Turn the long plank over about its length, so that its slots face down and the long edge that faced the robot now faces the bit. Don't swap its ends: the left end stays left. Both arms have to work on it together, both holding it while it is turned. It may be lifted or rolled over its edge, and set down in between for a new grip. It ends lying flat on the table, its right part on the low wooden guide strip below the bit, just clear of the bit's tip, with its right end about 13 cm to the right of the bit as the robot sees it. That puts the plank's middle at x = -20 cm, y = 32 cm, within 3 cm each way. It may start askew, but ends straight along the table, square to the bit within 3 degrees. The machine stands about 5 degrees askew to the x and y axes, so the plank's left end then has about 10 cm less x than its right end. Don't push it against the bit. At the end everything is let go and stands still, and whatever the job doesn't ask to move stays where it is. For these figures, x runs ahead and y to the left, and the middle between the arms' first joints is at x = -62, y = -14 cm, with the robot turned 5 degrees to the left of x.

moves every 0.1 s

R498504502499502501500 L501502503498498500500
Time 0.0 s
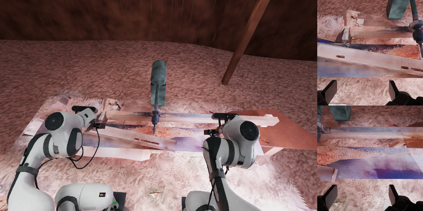C551 R586695357504589546600498495090e560650209 L410696368503588548600500494090e416651217

R496508503498503503500 L503504505497497500500
R490520508495508506500 L507510513492492499500
R484530512493512510500 L512514521487488498500
R476543519490518514500 L517520532481482498500
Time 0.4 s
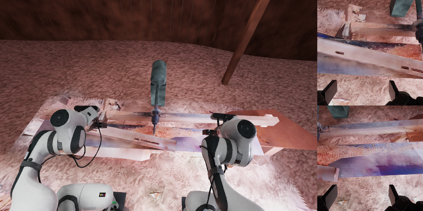C551 R583700358502591542599504488090e560647212 L412700370501590543600498502090e417646223

R471553524488522517500 L520525540475478497500
R468560527486525520500 L521529545470475496500
R468563528484527522500 L521532548468473495500
R468562527483528522500 L520533548467472495500
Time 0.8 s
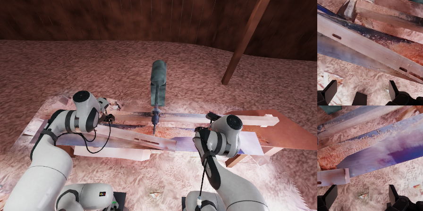C551 R574718363492595530591519463090e561636226 L418709379497598518596498526090e420630248

R468559526483528522500 L519533547467471495500
R468553526483528522500 L519531543468471495500
R467549526484528523500 L519529540469471494500
R468546525484528523500 L518528536469471494500
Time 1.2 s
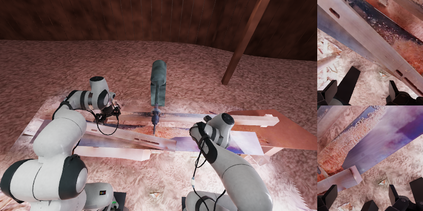C551 R566735367477596517571529436090e564627246 L424720390501599486585507552090e420624283

R469545524484528523500 L517527533469471494500
R470543522484528523500 L516526530469471495500
R472541521483529522500 L515526529469471495500
R474539519483529522500 L514526526469471495500
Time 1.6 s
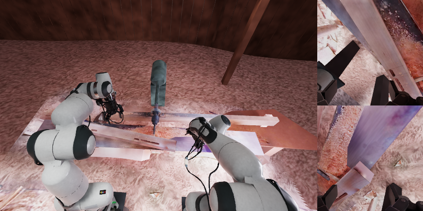C551 R557749370459591510544529415090e567624265 L428730396513590458567523570090e416631311

R475538518483529522500 L512526524470471494500
R476535516484529522500 L510526522470471494500
R477534513483529522500 L508525520470472494500
R477530511483528522500 L507524517470472495500
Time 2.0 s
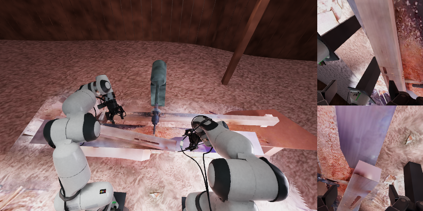C551 R550761372443581510511520403090e569624281 L431739401533573440547542578090e412644333

R477527509484527522500 L506523515471473495500
R481521508486523519500 L504519512474477496500
R484516507488520517500 L503515509478480496500
R488509507491515513500 L502507507484485497500
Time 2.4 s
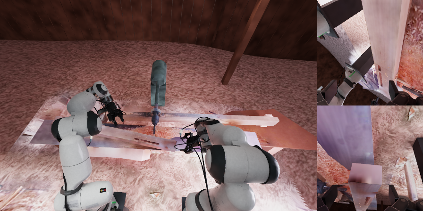C551 R545769372432572513487506401090e570627292 L432748403551555434531560574090e406658344

R491504508493512510500 L502501505488489498500
R494499508496508506500 L501494504493494499500
R496496508498505504500 L502490503496496500500
R497494508499503503500 L502489503498498500500
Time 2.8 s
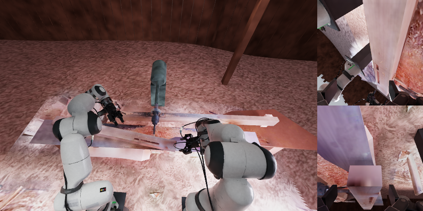C551 R544770372429569514481501402090e571628295 L432750404555551434527564572090e404662347

R497494508500503503500 L502490502
R498494507500503503500 L502491501
R498495507500503502500 L502492500
R498495506500502502500 L502492500
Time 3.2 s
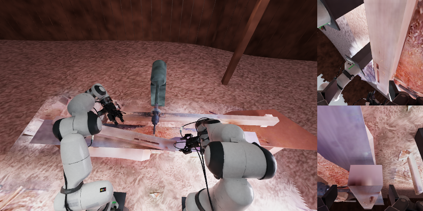C551 R543770372429569515480501402090e571628295 L432749404555550434527565571090e404662347

R498495506500502502500 L501493500
R498495506500502502500 L501494500
R498495506500502502500 L501495500
R498495506500502502500 L501495500
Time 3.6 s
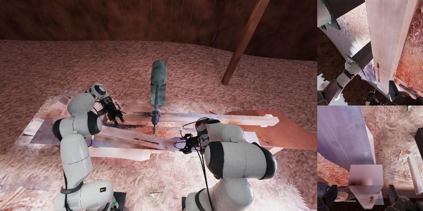C551 R543770373429569515480501402090e571628295 L433748404555550433527565571090e404662347

R498495506500502502500 L501496500
R498497504 L500497500
R499498502
hold
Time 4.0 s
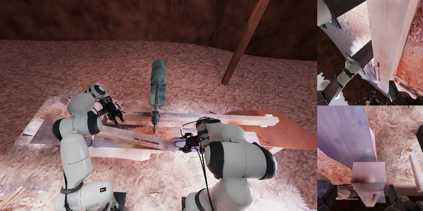C551 R543769374428568516478500402090e571628295 L433748404556549434527565571090e404662347

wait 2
R495508498 L502501498
R491516496 L503502497
R484524498 L503503497499501500500
R479530499 L503503497
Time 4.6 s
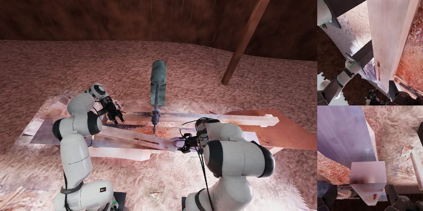C551 R540771374427566517476499403090e570629298 L433747404556549433527565571090e404662347

R477533501 L503505498
R477533504502498497500 L503506498498501500500
R482529505502498497500 L503508499
R486524504502498497500 L503509499497501501500
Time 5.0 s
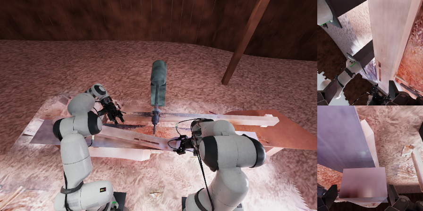C551 R533778374427566517476498403090e568632304 L433748404556548433527566570090e404663347

R492518503502498497500 L503510500497501501500
R496513503502498497500 L503509501497501501500
R499509502502498497500 L502509502497501501500
R500506501503498497500 L502509503497501501500
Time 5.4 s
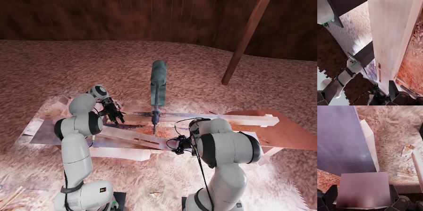C551 R531780375427566516476498403090e568633308 L434749403556547431527568568090e404665348

R501505500503498497460 L501509503497501501500
R501505499503498497460 L501510503497501501500
R501504498502498497460 L502510503
R502502498502498497473 L502510503498502501500
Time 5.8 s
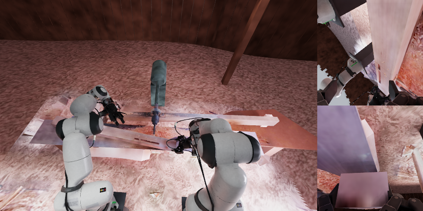C551 R531780376427566517476498403077e568633308 L434751404555545430526570566090e404667350

R504495497503498496473 L502509502498502501500
R506488496504498495473 L502509502497502501500
R511476492505498493490 L501509502497502501500
R516464489507499492490 L501510502497502501500
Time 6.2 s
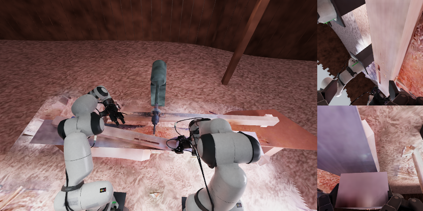C551 R532780376427567517476499403077e568633306 L434752404555543428526572564090e405670351

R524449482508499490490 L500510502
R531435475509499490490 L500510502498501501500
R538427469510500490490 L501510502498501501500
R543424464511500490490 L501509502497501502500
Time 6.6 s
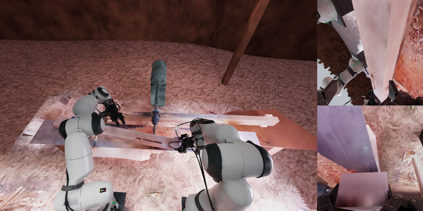C551 R538769373433571519476503403077e568627291 L435754404554542427526574562090e405672352

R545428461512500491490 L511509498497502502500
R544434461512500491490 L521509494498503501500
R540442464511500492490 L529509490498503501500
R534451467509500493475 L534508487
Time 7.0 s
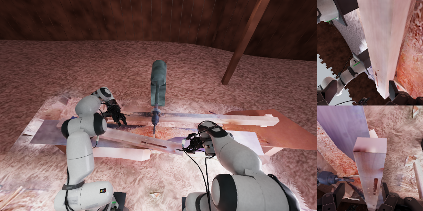C551 R550752366438574526477514404066e569624265 L439755403552540425527576560090e407673353

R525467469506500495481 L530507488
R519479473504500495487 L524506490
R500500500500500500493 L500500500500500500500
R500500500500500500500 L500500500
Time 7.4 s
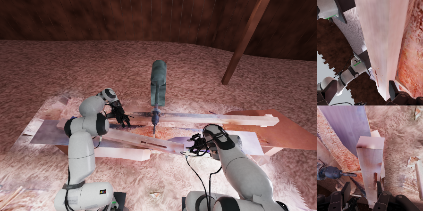C551 R554745363439573529476518405050e567625251 L445756401551539423528577558090e410673353

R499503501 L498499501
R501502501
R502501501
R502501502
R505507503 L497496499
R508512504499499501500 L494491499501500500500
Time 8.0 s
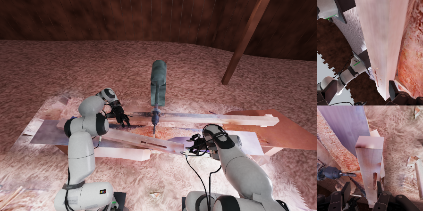C551 R554746362438573529475517405050e568625253 L444756401551539424528576558090e409673353

R513524507497499502512 L488483499503499499500
R517535509496498503512 L483475498505499499500
R518542511496496504520 L480473497506499499500
R518546511495496504509 L480474494507499498500
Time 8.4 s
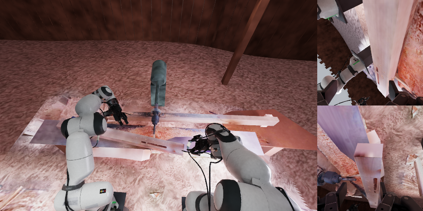C551 R557753363436572527474512404066e570624263 L441750403553542427526574562090e407669351

R514544510495496504516 L482481492508499498500
R510541509495496504509 L485488491508500497500
R505536507495495504516 L489497491508500498500
R501531505496496505509 L491505493509500498500
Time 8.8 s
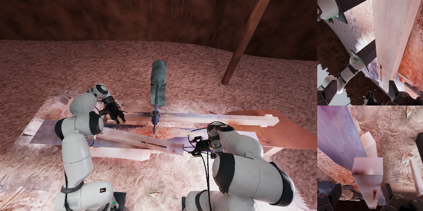C551 R559764365432570520475503403082e573625282 L437745402556545430526570566090e406663348

R499523503498496504512 L494509493508500499500
R499518502499497503500 L495511494507500499500
R500511501500497501500 L496509494505500500500
R501505501 L496507495504501500500
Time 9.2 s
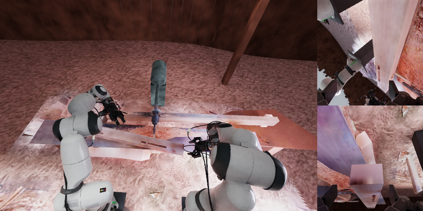C551 R559769365429569516476499403090e575627291 L436747402557547432526568569090e405661346

R501502501502498500500 L496505496504501500500
R500500500503498500500 L496504497504501500500
R500501499503498500500 L496504497504501500500
R500501499503498500500 L496504497504501500500
R500501499503498500500 L496504496504501500500
R501501499502498500500 L496504496504501500500
R501501499502498500500 L496504496503501500500
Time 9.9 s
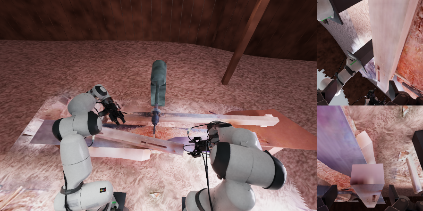C551 R559769366429568516477499403090e575627291 L436747402557547433526568569090e405660346

R501501499 L496504497503501500500
R501501499 L496504497503501500500
R501501499 L496504497503501500500
R501501499 L496504497503501500500
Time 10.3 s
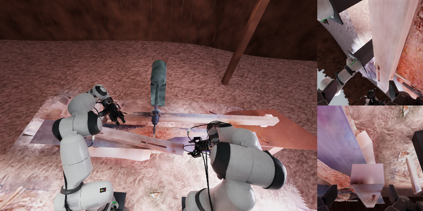C551 R559769366429568516478500403090e575627291 L436747402557547433526568569090e405660346

R501502499 L496504497503501500500
R501502499 L496504497503501500500
R501501499 L496503497503501500500
L497502497
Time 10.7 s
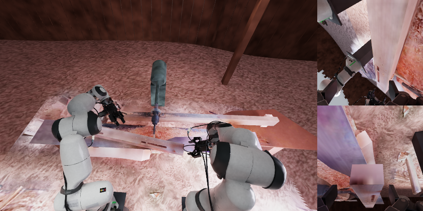C551 R559769365429568516478501402090e575627291 L436747401557548433526566570090e405660345

L498501498
hold
hold
hold
hold
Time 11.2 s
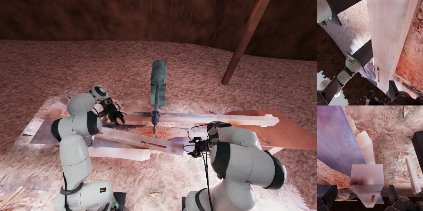C551 R559769365429568516478501402090e575627291 L436747401557548434526566571090e405659345

hold
hold
hold
hold
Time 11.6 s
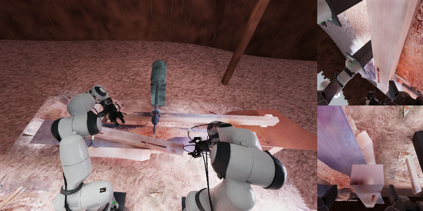C551 R559769365429568517478501402090e575627291 L435748401557549434526565571090e405659345

hold
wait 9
R493508502 L498500501
R484515505 L496501502
R478523506 L497502502
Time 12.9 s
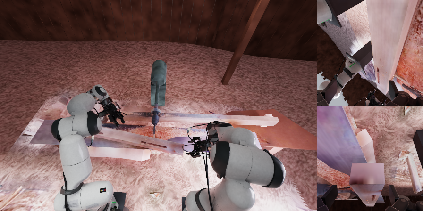C551 R556770366428567517478501403090e575627293 L435748401556549434526566571090e406659345

R475529506 L498502502499501500500
R476531506 L499504502
R478530507 L500505502498501500500
R482525508 L500506503497501500500
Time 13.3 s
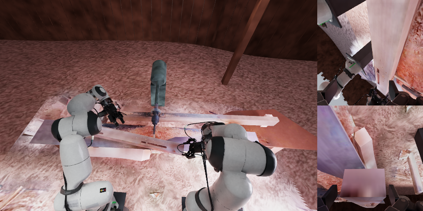C551 R549777367427566517478500403090e574630300 L435748401556549433526566571090e406659345

R486520508 L501508503496501500500
R491514507 L501509504495501500500
R495509506 L501509504495501500500
R498506504 L500508505495501500500
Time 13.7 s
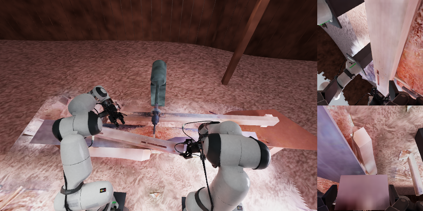C551 R546781368427566516478500402090e573632305 L435750400555549432527567570090e406660346

R500504504 L500507505494501501500
R500503503501500497460 L500506505494500501500
R500502503501500497460 L500505505494500501500
R501501502500500497460 L500505505494500501500
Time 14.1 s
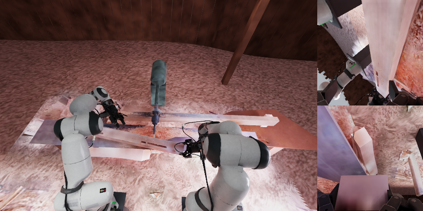C551 R546781368427566517478500402076e573632305 L435752400555548431526568568090e406662347

R502500501500500497474 L500505505493501501500
R502500501500500497473 L500504505494501501500
R502500501500500497473 L500503505495501501500
R502500501 L500502505496500501500
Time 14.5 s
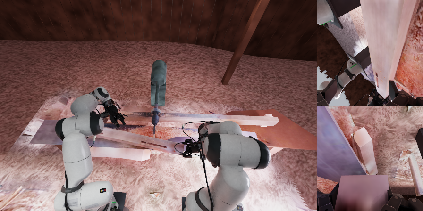C551 R546781368427566517478500402077e573632305 L436753401555546430526570567090e406664348

R502500501 L499500504496500500500
R502500501 L499499504496500500500
L499499504496500500500
L499500504496500500500
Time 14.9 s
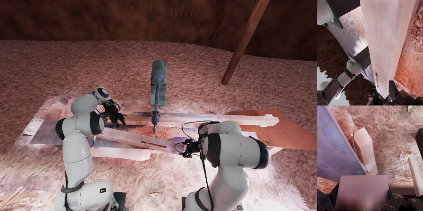C551 R546781368427567517478500402077e573632305 L436753401554546430526570567090e406664348

L499500504496500500500
L499500503496500500500
L499500503496500500500
L499500503496500500500
L499500503496500500500
L499500503496500500500
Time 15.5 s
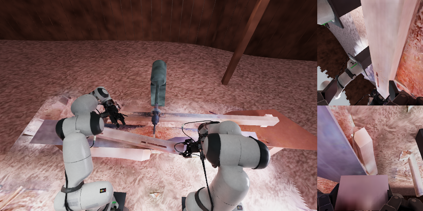C551 R546781368427567517478500402077e573632305 L435753400554545429527570566090e406665349

L499501505497500500500
L499501505
L499500505
L500498503
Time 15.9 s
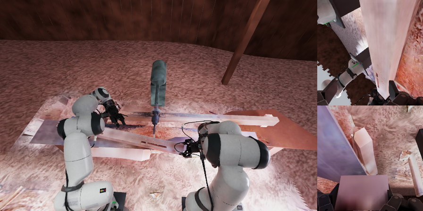C551 R546781368427567517478500402077e573632305 L435754401554544428527572564090e406668350

L500497503
L500496502
L500496502
L500497501
L500497501
L500497501
R502492500501500497490 L501499501499500500500
R503484499502500496490 L501500502
R503468497504500494490 L501502502498500501500
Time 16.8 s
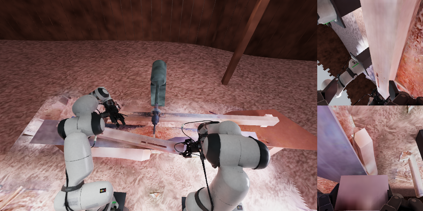C551 R546781369428568517478501402077e572631303 L435754401554543428527573563090e406668350

R504452494505500493490 L501504502
R504434489507501492490 L502505502497500501500
R505420485509501492490 L502505502
R505415481510501492490 L504505501497501501500
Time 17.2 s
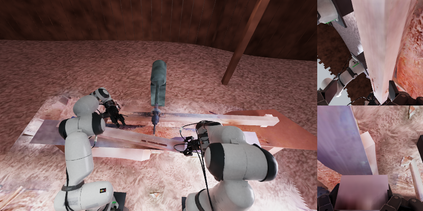C551 R547771369434573519479506402077e570627290 L435755401554542427526575562090e406670351

R505416478511501492490 L506505501
R504425477510501494490 L508503499
R503434478509501495490 L510502497499501500500
R503449482507501496490 L509501497
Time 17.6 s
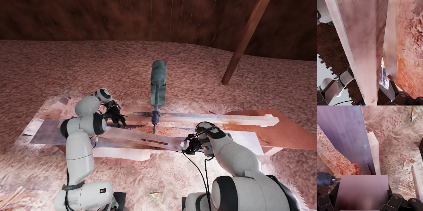C551 R548754365439576524479514403077e569624265 L437757401553541425526576560090e406672352

R503460486506501497490 L508500497
R504471490505500498490 L506499498
R505479494503500499490 L505499498
R505482496 L504499499
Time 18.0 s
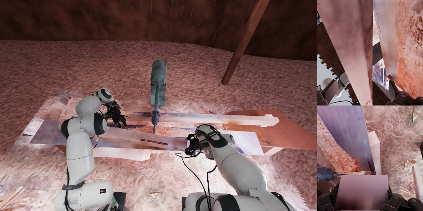C551 R547749362441576526479517404077e568625254 L438757401552541425526576559090e407672353

R505484497 L504499499
R505484498 L504499499
R505484498 L504499499
R505484498 L504499499
R505484498 L504499499
R505484498 L503499499
R504483498 L503499499
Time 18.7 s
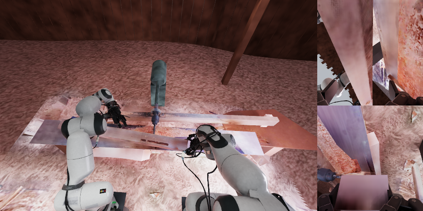C551 R549749362441577526479517404077e568625254 L438757400552540425527576559090e407672353

R502484499503500500490
R499487500503500500490
R497490500
R497492500
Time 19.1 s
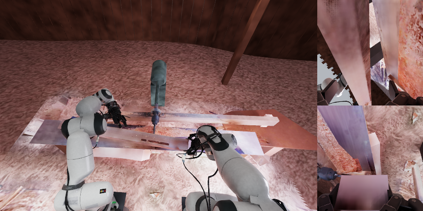C551 R549747361442577527480518404077e567626251 L439757400552540425527576559090e407672353

R497493501
R497493501
R497493501
R497493501
